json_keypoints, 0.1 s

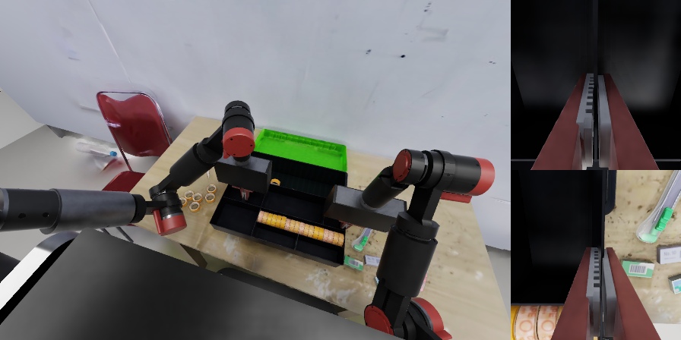R 396 -133 135, 14 0 -99, -1 -100 0, 2. L 409 154 124, -1 0 -100, -1 -100 0, 2. Base. Head 18 52. Camera 106 18 660, 59 20 -78, 30 -95 -1
{"right": {"points": [378.9, -132.7, 253.4, 395.9, -122.0, 134.6, 395.8, -144.0, 134.6]}, "left": {"points": [409.8, 154.0, 244.2, 409.1, 142.6, 124.3, 409.3, 165.0, 124.2]}, "base": [0.0, 0.0, 0.000], "head": [0.314, 0.908]}

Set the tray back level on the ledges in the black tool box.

{"right": {"points": [391.1, -132.8, 253.8, 408.2, -123.3, 135.0, 408.1, -143.3, 135.1]}, "left": {"points": [422.4, 153.8, 244.3, 421.8, 143.4, 124.3, 422.0, 163.4, 124.2]}, "head": [0.314, 0.906]}
